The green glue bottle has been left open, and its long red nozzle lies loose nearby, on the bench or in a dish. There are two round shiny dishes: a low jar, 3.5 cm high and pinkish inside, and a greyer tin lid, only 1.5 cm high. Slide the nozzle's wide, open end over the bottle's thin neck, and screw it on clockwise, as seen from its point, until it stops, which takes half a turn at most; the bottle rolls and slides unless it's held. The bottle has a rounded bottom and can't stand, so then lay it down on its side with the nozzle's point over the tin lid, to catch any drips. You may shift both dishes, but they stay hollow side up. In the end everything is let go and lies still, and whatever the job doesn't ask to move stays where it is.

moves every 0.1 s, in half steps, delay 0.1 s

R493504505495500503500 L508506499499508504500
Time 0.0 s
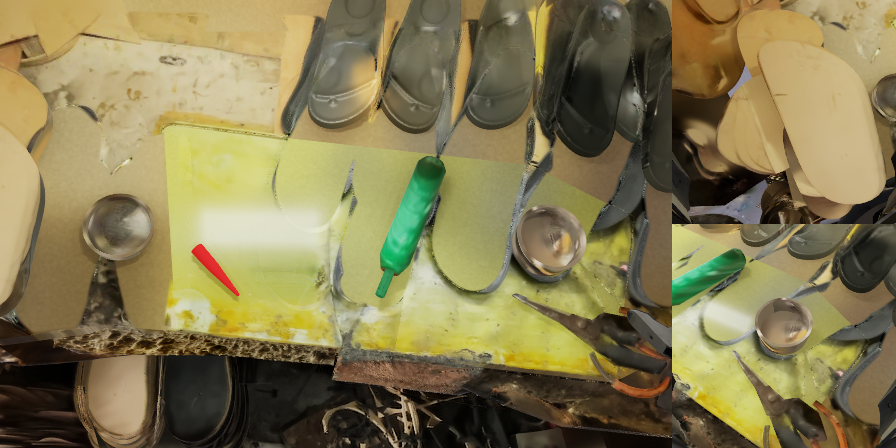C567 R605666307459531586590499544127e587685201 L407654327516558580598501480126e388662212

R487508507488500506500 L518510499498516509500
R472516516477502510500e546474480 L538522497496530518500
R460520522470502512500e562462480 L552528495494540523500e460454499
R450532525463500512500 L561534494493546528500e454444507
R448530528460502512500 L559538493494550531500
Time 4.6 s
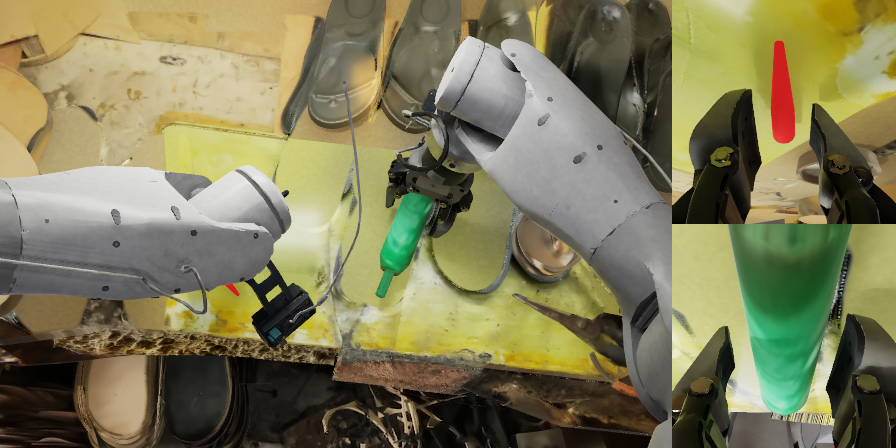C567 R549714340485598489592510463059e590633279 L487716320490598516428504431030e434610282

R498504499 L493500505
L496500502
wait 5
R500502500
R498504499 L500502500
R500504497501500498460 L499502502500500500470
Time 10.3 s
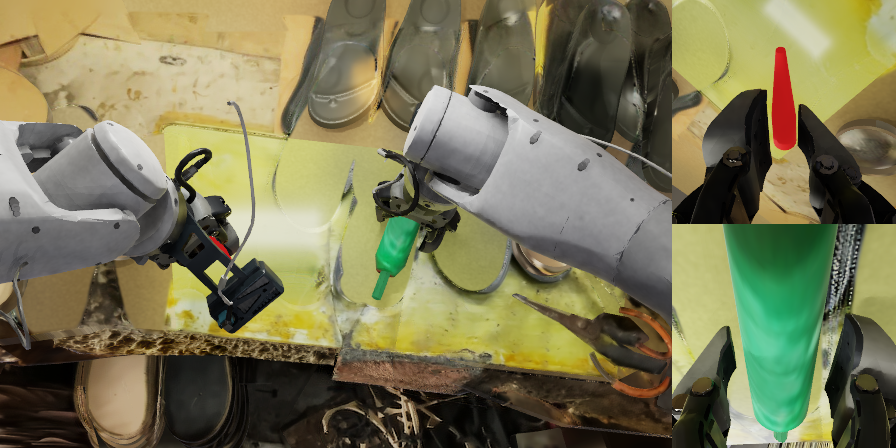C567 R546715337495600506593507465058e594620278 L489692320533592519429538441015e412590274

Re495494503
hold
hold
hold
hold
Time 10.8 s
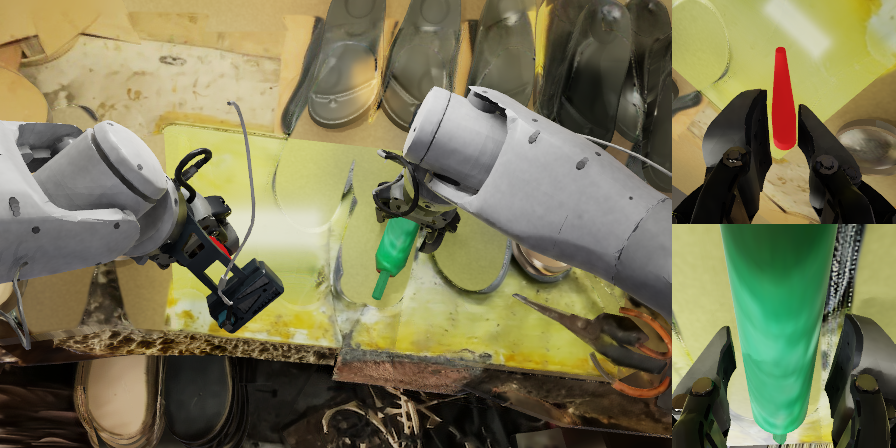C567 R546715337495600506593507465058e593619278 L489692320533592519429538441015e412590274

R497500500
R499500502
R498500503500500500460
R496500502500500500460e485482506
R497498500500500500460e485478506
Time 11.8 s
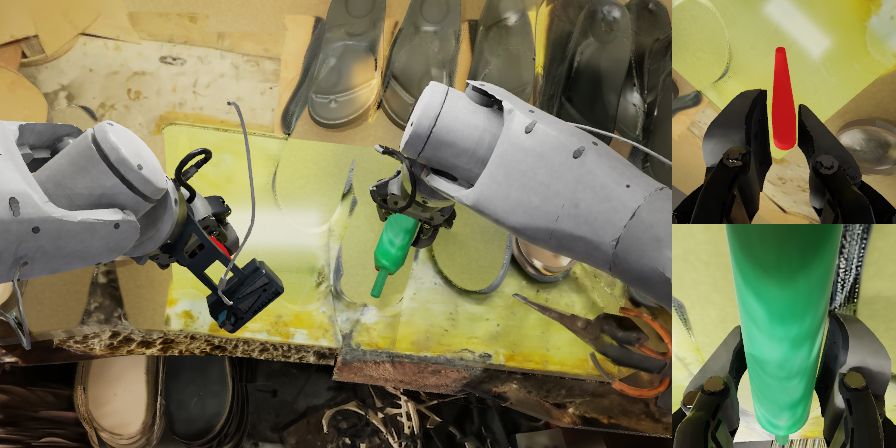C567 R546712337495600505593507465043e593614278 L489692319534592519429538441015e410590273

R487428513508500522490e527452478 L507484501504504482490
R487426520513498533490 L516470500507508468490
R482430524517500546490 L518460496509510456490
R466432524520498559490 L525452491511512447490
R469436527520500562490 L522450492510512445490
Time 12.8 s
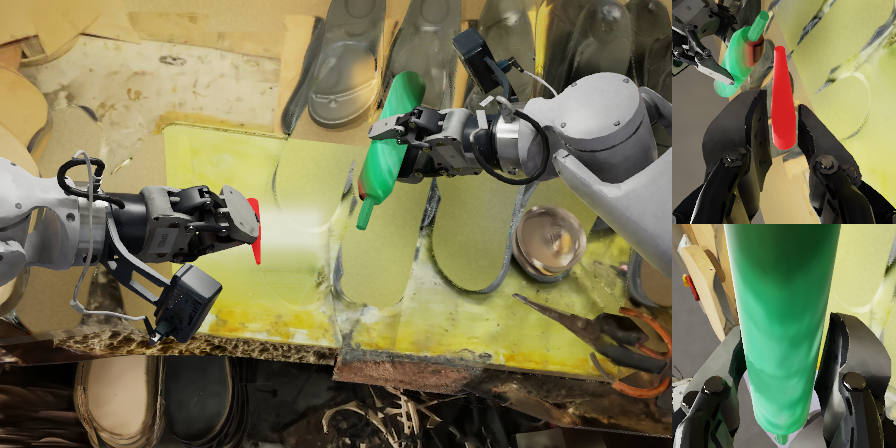C567 R531677349419551530548586484043e612621264 L501669317593532518476590465015e391608264

R473442525519500560490 L520452498513512444490
R473442527519500560490 L522454497512512446490
R472446526518498558490 L524454498512510446490
R472446526518498558490 L522454497513510447490e534586511
R472444526519498560490e443578527 L522454497515508445490e544594509
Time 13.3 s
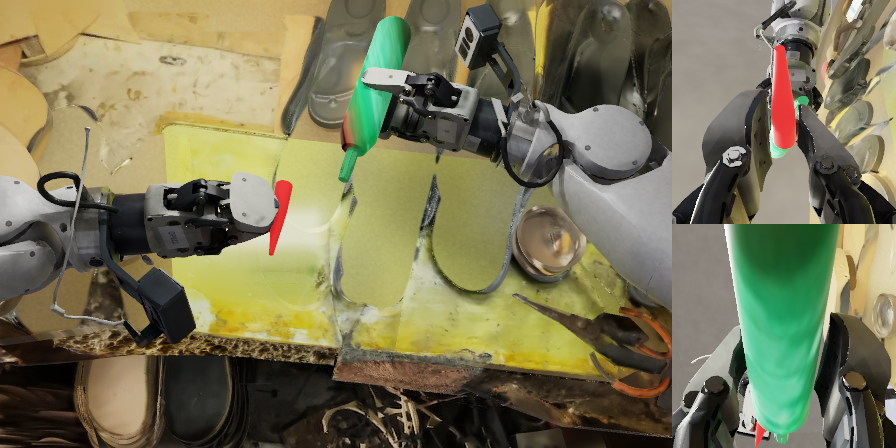C567 R524660356406493533494600502043e606635267 L508655315598480506521595477015e397625267

R472446526519498560490e427584529 L522448502513508444490
R477452526517500554490 L523460510511508453490
R482460524514502544490 L520466523510504462490
R490474515509502527490 L517480534506502477490
R495490509503500512490 L513492538503500490490e547536501
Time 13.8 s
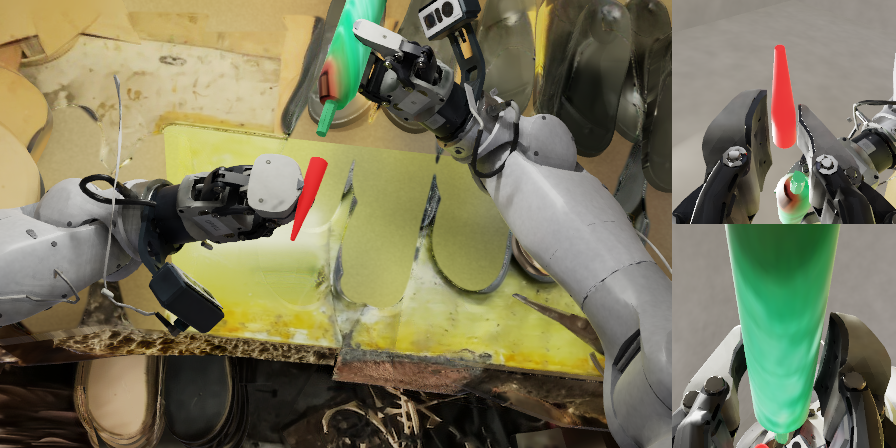C567 R518648361417451527453587515043e591648273 L514645317583445496554582482015e411642269

R503496505 L505498527e524524496
L499498514
L499500504
hold
hold
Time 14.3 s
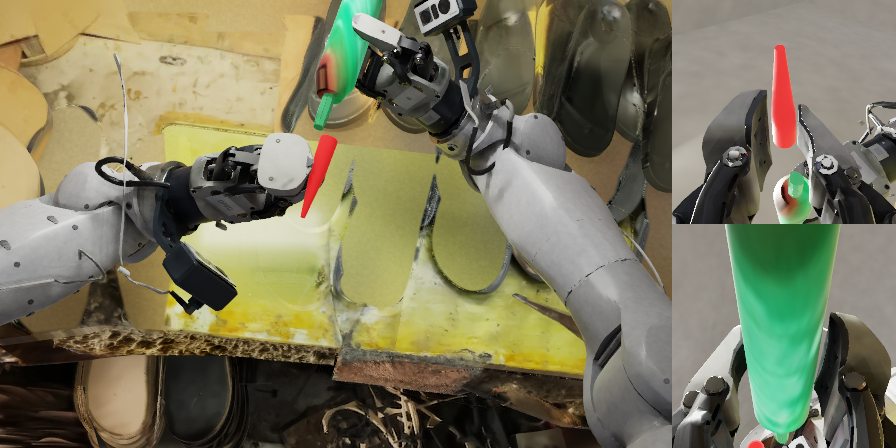C567 R518648362418449527452586516043e588650274 L514644321582443497555582483015e415645269

hold
L493498499496502502490
L487496500492506504490
L488494503493506502490
L489496501494504501490
L494498501
hold
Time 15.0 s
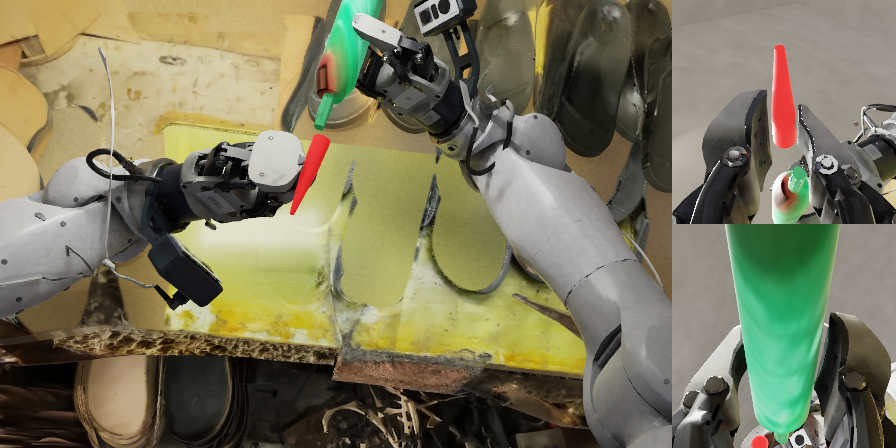C567 R518648362418449527452586516043e588650274 L512644321583444496553581477015e414645269

hold
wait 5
L498506503
L498510506503498500490
L500520510506496499490
L501524511507496498490
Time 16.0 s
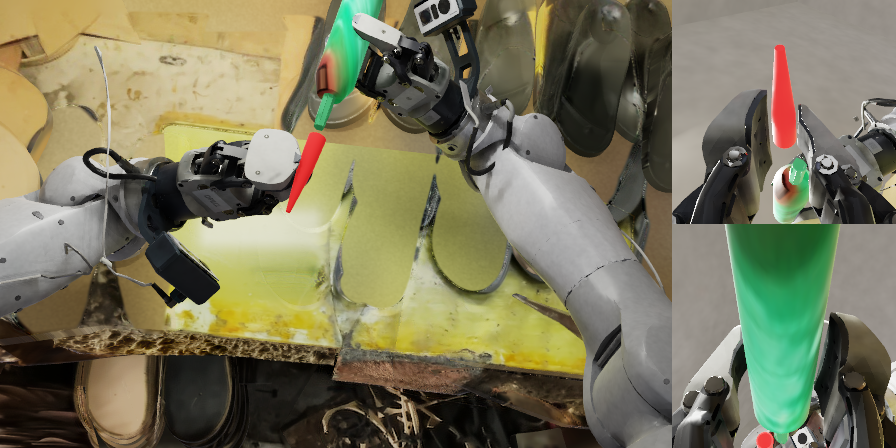C567 R518648362418449527452586516043e588650274 L512646322583445496554582479015e415645269

L500522516504496498490
L502516520504496498490
L505508527
L508502532
L512500537e552512505
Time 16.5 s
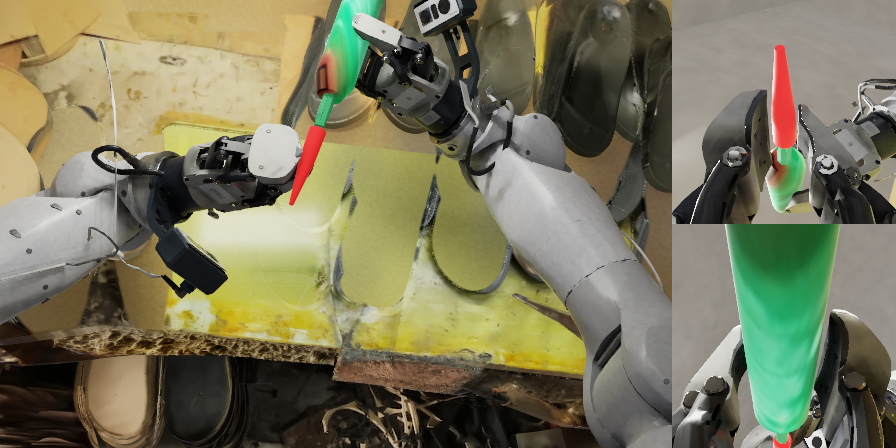C567 R518648362418449527452586516043e588650274 L513649327583444496555582482015e424648270

L512500543e566510506
L510498539
L511500534
L507500521
L503500512
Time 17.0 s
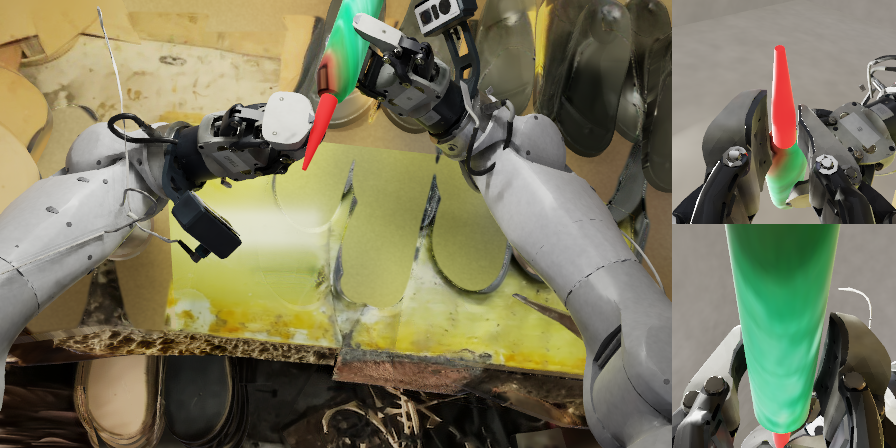C567 R519648362419449528452586516043e588650274 L515649335583444496554582483015e437649272

R494500495 L499500507
R494500495 L499500507
R494500495 L499500507
R494500495 L499500507
R492500494 L498500506
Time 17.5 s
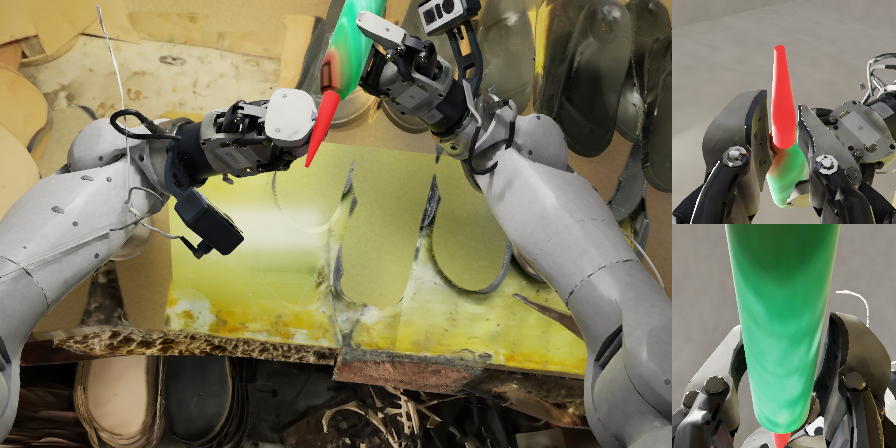C567 R519648363419449529452586516043e588650274 L516649335583444496554582483015e439650272

R492500494 L498500506
R492500494 L498500506
R494500495 L499500504
R494500495 L499500504
R494500495 L499500504
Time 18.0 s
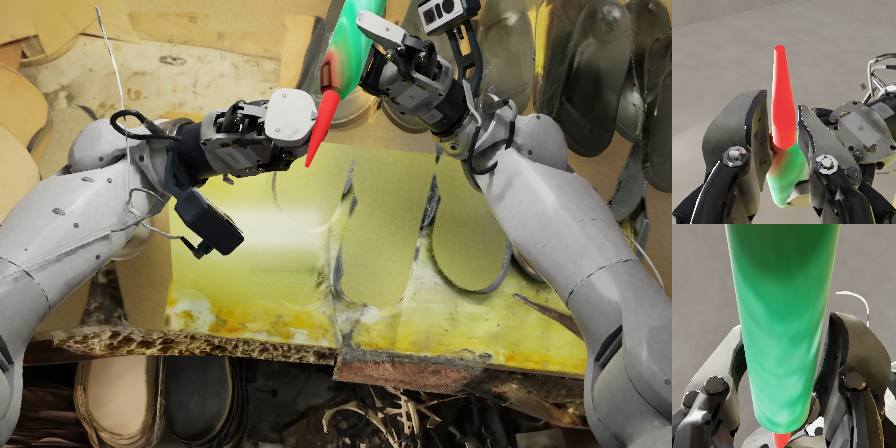C567 R519648363419449528452586516043e588650274 L515649335583444496555582483015e439650271

R494500495 L501500506
R494500495 L501500506
R492500494 L499500504
R492500494 L499502504
R492500494 L499502504
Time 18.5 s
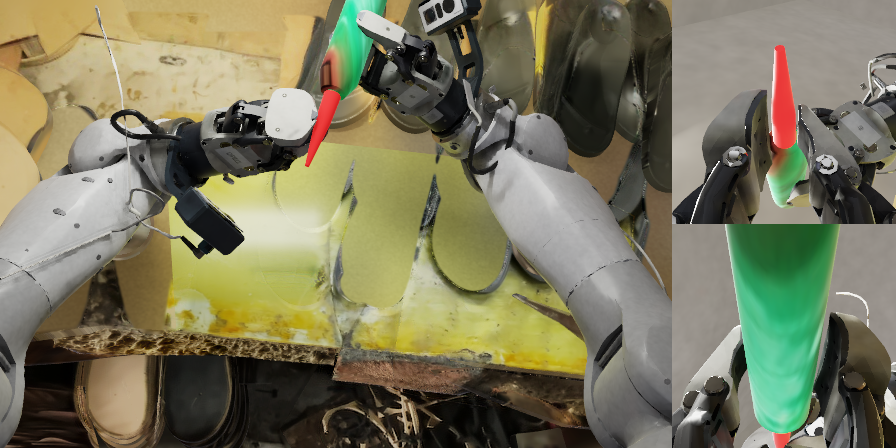C567 R519647363419449529452586516043e588650274 L515649335583444496555582483015e439650271

R492500494 L499502504
R492500494 L499502504
R492500494 L499502504
R492502494500498497490 L501502506500498503490
R492502494499498494490 L499502507501498506490
R491504493495498481490 L501502506504498518490
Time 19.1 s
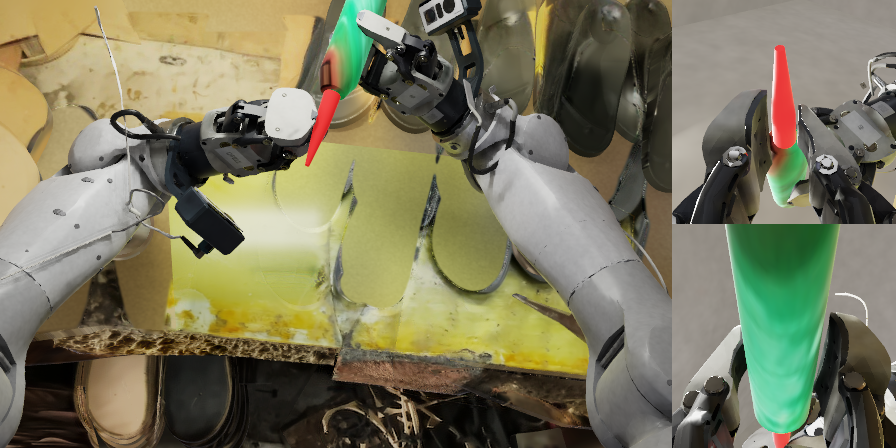C567 R519648363418450529453587516043e590649274 L515649335583445496554582483015e438650271

R489504494491496470490 L501502506506500528490
R489500489492494465490 L502500501511502531490
R489502491491496463490 L500500503511500534490
R489502489490496461490 L500500503511498534490
R489500489490496461490 L499498502511500534490
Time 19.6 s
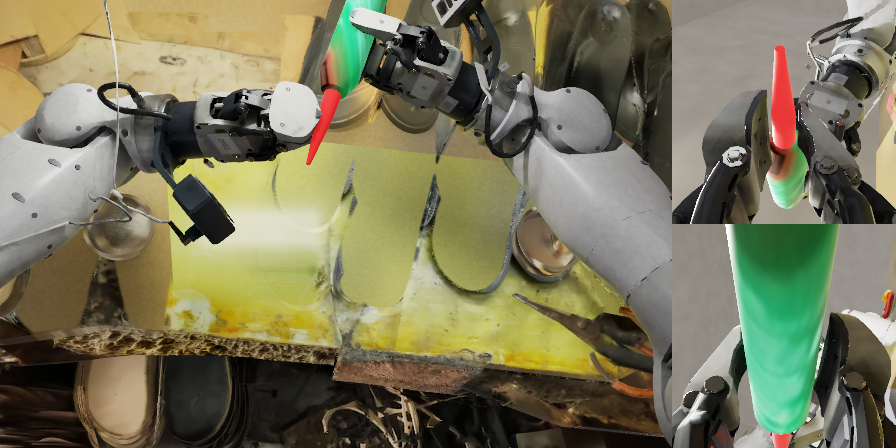C567 R519650364407482533483598505043e600638272 L516650336595471493528595490015e424643273

R490498490492496465490 L500498500511500531490
R490498490492496468490e514472495 L502496501511500529490
R492498491495496481490e508488496 L502498501506500518490
R492490494 L500492503505500507490
R492498494
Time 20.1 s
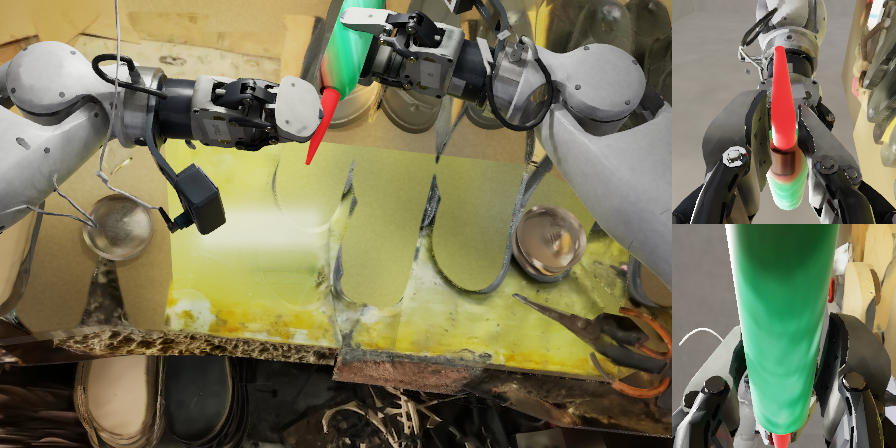C567 R519650363406505533505600499043e604630270 L516650336599491491509600497015e417635275

R492500494
R492500494
R492500494
R492500494
R492500494
R494498495
R494498495
R492500494
R492500494
R494500495
R494498495
R494498495
R494500495498498493490 L500500503502498507490
R494502495495498486490 L500500503503498512490
R495500493493498477490 L500498503507500521490
R495502493490498467490 L500500503511500529490
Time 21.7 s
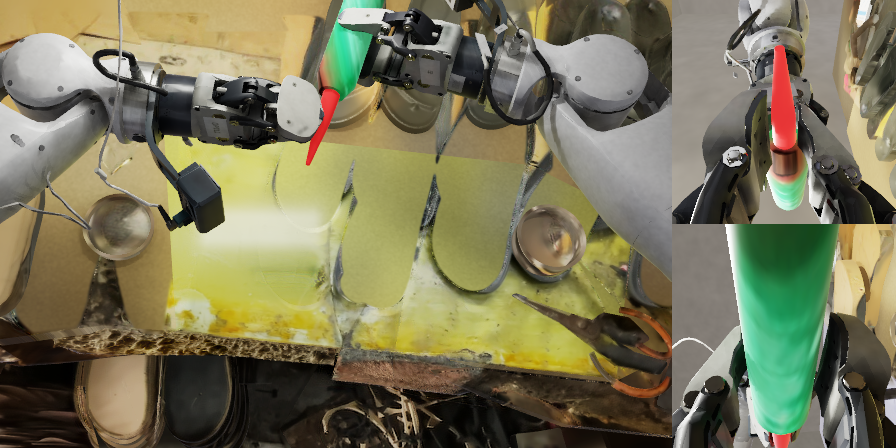C567 R519652363407517532516599494043e604627271 L516651336600500491499600499015e415631275

R494496495490498464490 L499496504513500533490
R494498495490498464490 L499496504511500534490
R494498495490496464490 L499496504514500534490
R495498493488496463490 L499496504514500534490
R495496493488498463490 L499494504513498533490
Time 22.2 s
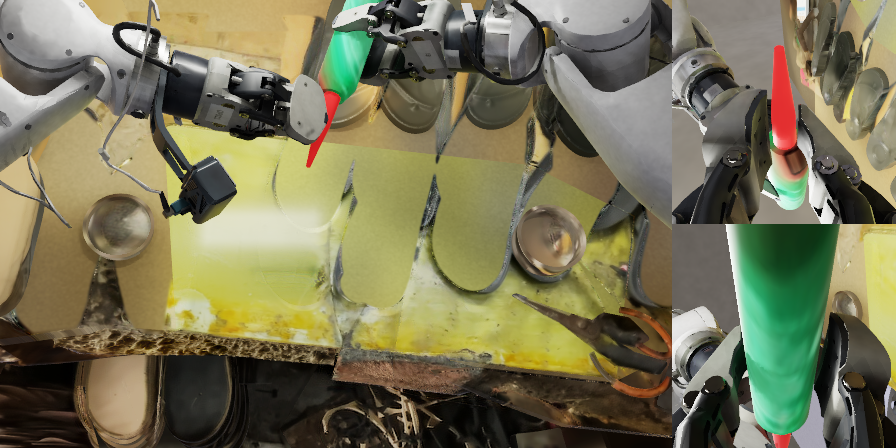C567 R519653362419551528549586484043e601617273 L516652336594532491469595508015e412619277

R495496493490498464490e464466520 L498494506513498533490
R494498495489496466490e458472521 L498496506513500533490
R495496496488498470490 L499496507514500531490
R496496499492500481490 L497494500511500519490
R495496496496498492490 L496496492505500509490
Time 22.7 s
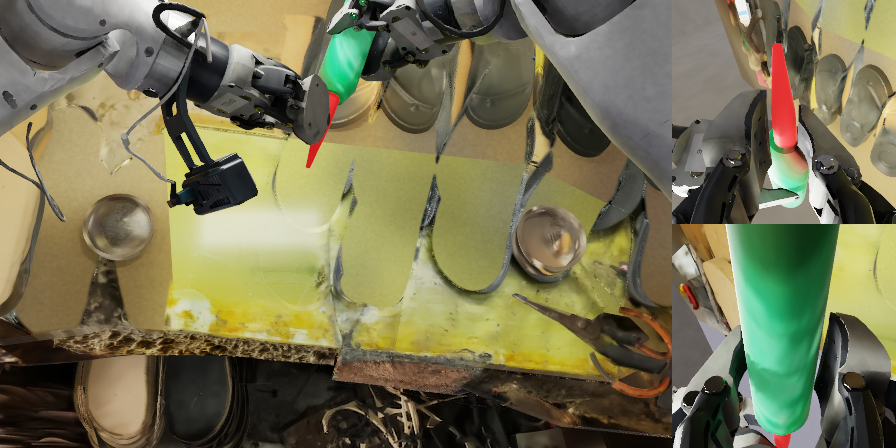C567 R520653362437574522571567478043e593609277 L515651336584554495447583515015e413609278

R495498496 L496500489
L497500490
R502498504 L501500493
R503498505 L501500496
R503498505 L501500496
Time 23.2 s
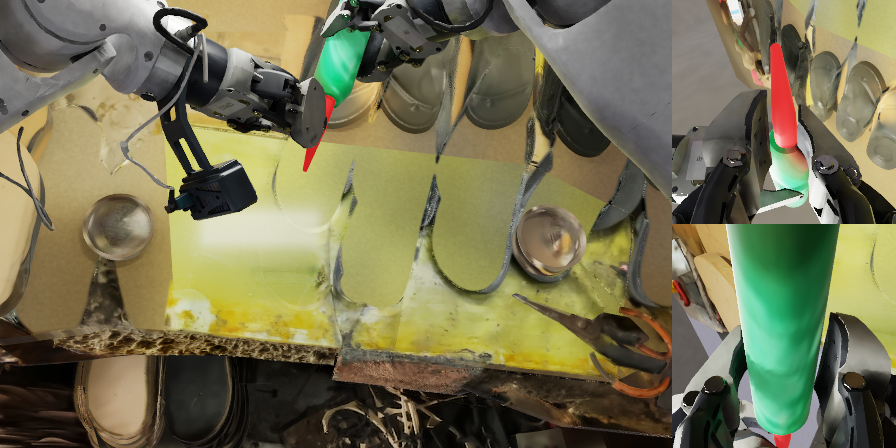C567 R519653361438576520573565478043e591607278 L514651335582556497445582516015e411607277

R503498505 L501500496
R505498504 L501502496
R503498502 L501502496
R503498502 L501502496
R503498502 L501500496
R503498502 L501500496
L501502496
L501502496
L501502496
L501502496
L501502496
L501502496
L501502496500500500509
L501500498
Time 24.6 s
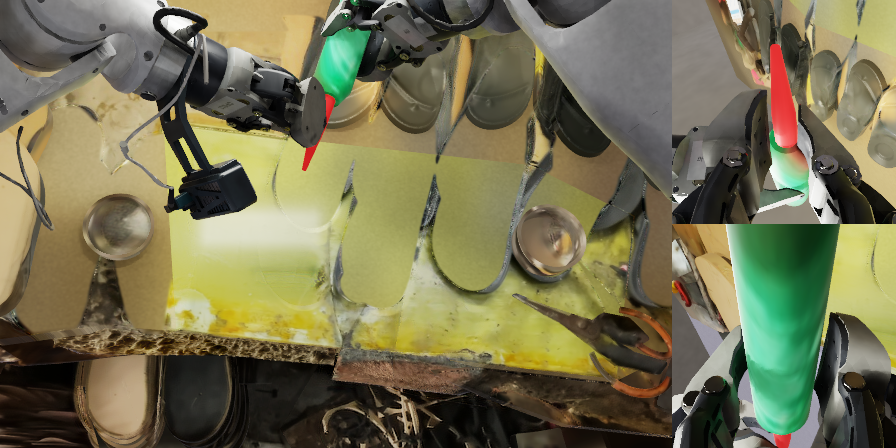C567 R519653361438576520572565478042e591607278 L514651335582557497444581517015e411607277

R503500502 L494496498499500502535
R503498502 L487492500499500502535
R497508498500504500490 L464476510500496500522
R489516494497506500490 L443464514498494499505
R474548482488518499490 L432466513493484492500
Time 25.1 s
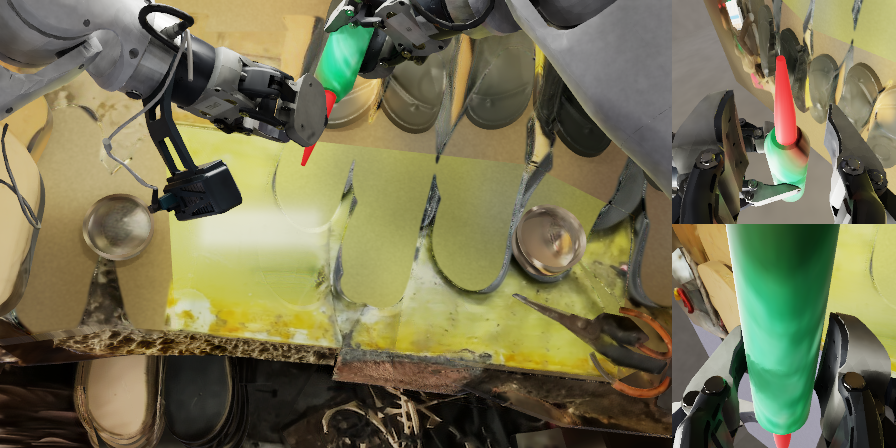C567 R519654362439576523572565475042e591609278 L508648334582557495444581516049e406607274

R460576476483532499490 L427472509487474487500
R446600462478538493490 L422490505480462484500
R442608460474542487490 L423500501473454479500
R436604458475538483490 L422508495472452478500
R438602459473538479490 L421508497472454478500
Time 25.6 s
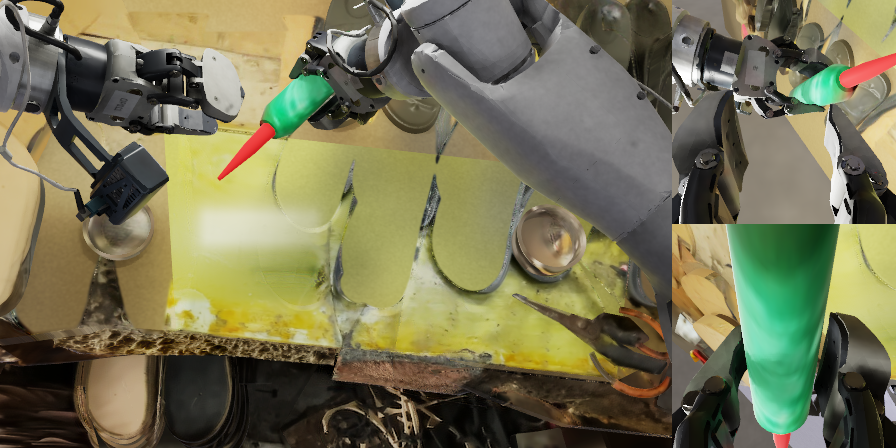C567 R510674357454584529561554441042e589618280 L492645334588546511456589486049e390609263

R452600465473538469490e407494531 L422508495472454478500
R458598470474538465490 L420510498472452478500
R462588478477534464490 L424508496473456479500
R463584479477530467490 L426508498474458482500
R477582487484520478490e390524501 L447506499481470488500e475512447
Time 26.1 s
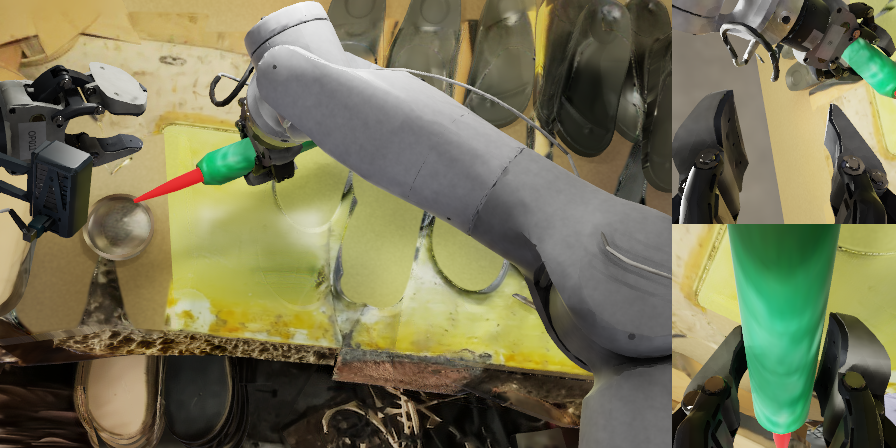C567 R496698349490598516543519412042e563621286 L471646332586533540492585448049e375613244

R488580493491512485490e421532494 L464504500491482493500e486510466
R503570500497506490490 L483500502495490496500
R499560494 L488502506499494502500
R499540494 L493500505
R497522495 L491500508
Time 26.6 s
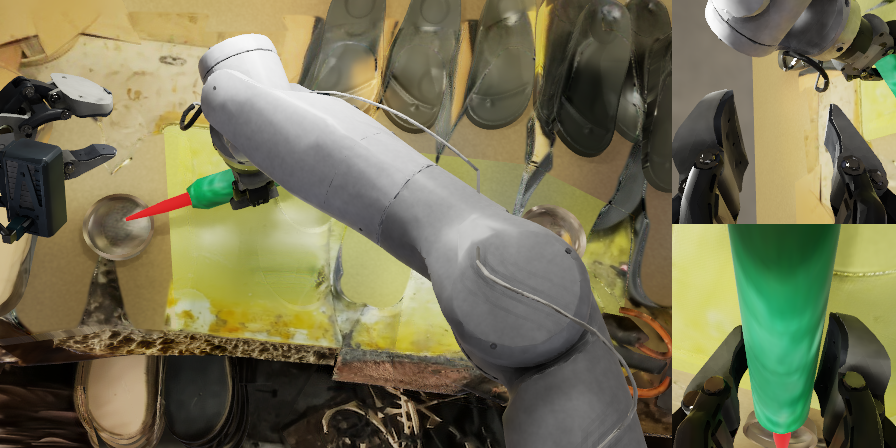C567 R495713348497599513540513409042e549627286 L468647331584532544498583444049e373614238

R495510496 L491498508
R495506496 L491498508
R498506496 L493498505
R497506495 L496500505
R497504495e493494499
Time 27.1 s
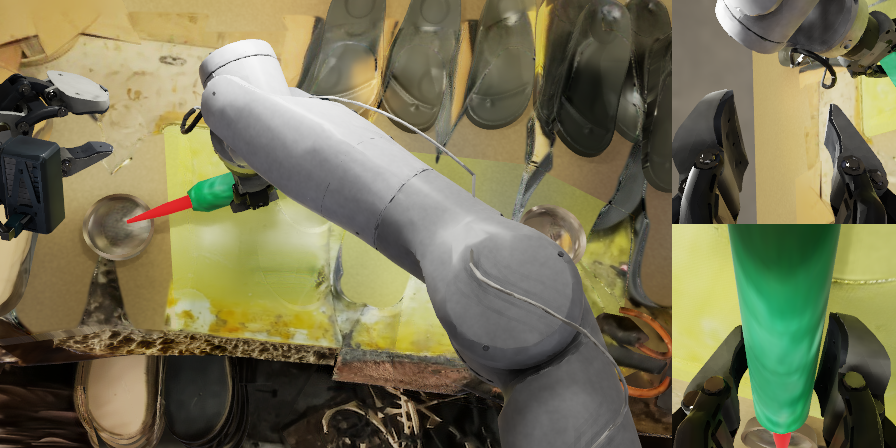C567 R495714348497599513539513409042e549628286 L467647332583533545498583444049e372614238

R498504496
R500502497
hold
hold
hold
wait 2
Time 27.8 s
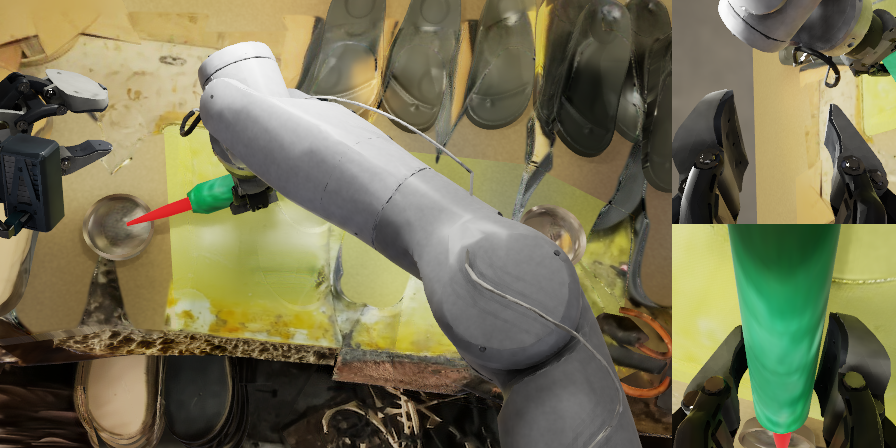C567 R495714348497599513540513409042e548627286 L467647332583533545498583444049e373614238

hold
R498500499500500500525
R498500499500500500525
R500492500500500500521
R502486501500500500505e494478501
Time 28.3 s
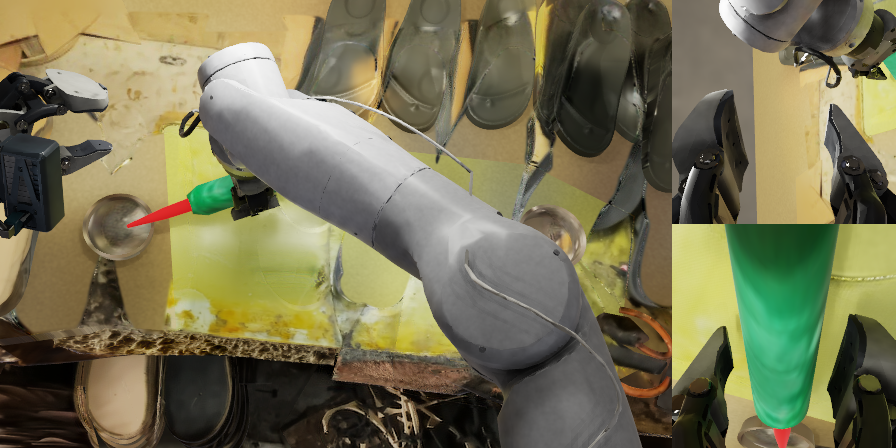C567 R494714347496599512540513409065e549626286 L467647332583533545498583444049e373614238

R503462502e503462502
R509440505
R506414502
R503400500
R502410501
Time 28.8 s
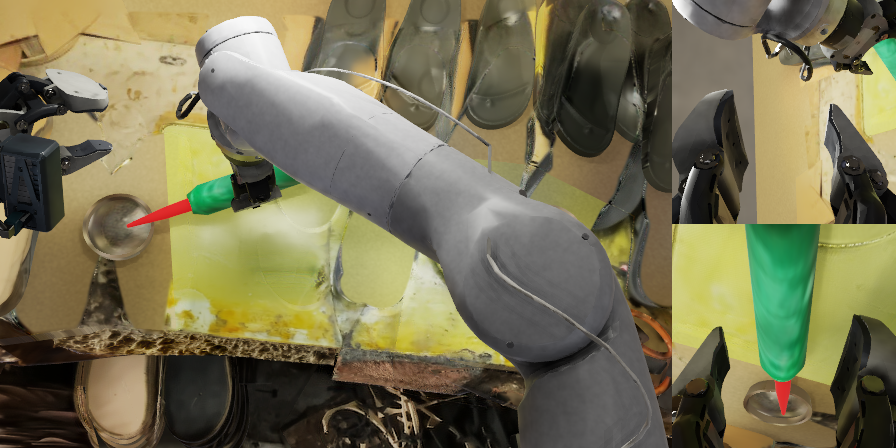C567 R495699346496599512539512409065e551617286 L467647332583533545498583444049e373614238

R503426502
R503460502e512492501
R502484504e507508501
hold
hold
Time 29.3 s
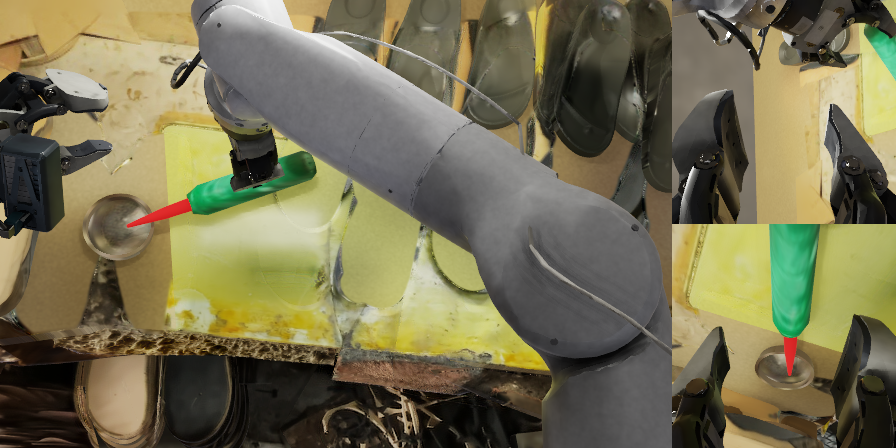C567 R495690346496599513540513409065e554612286 L467647332583533545498583444049e373614238

hold
hold
hold
hold
hold
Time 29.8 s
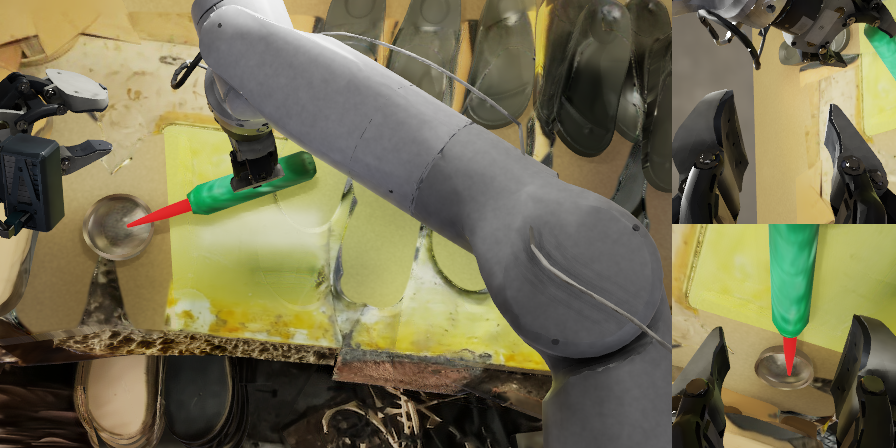C567 R495689346496599513540513409065e554612286 L467647332583533545498583444049e373614238

hold
hold
hold
hold
hold
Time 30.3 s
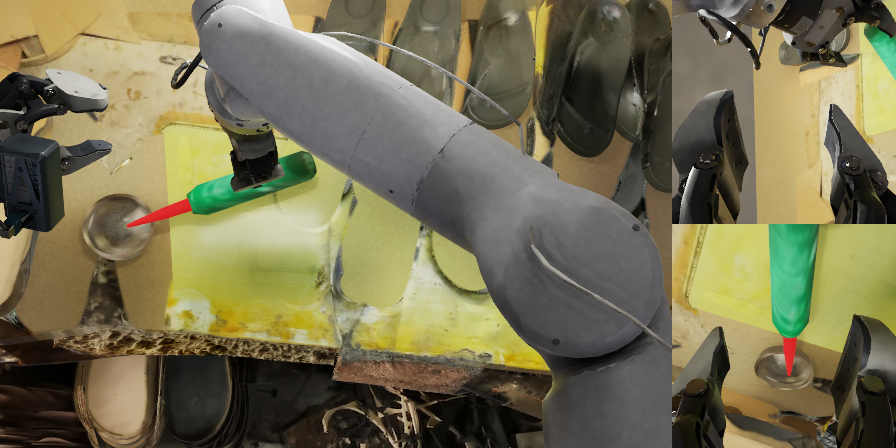C567 R495689346496599513540513409065e554612286 L467647332583533545498583444049e373614238

hold
hold
hold
hold
hold
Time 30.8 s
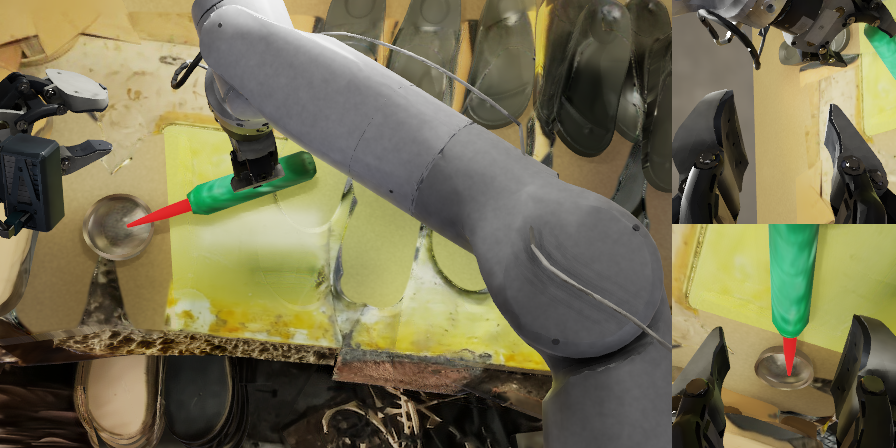C567 R495689346496599513540513409065e554612286 L467647332583533545498583444049e373614238

done
